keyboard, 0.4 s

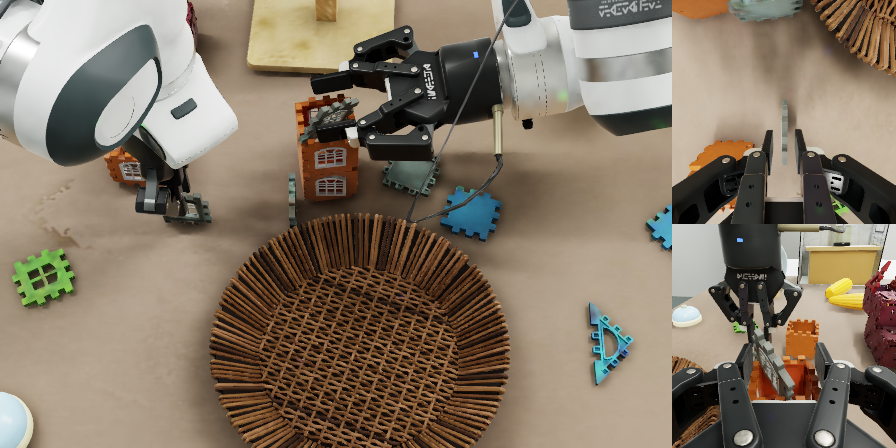R -12 748 562, -98 18 -9, -9 0 100, 54. L -156 816 510, 0 100 1, -10 1 -100, 23. Camera 867, 0 86 51, 100 0 0

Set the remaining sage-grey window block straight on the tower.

L> r5
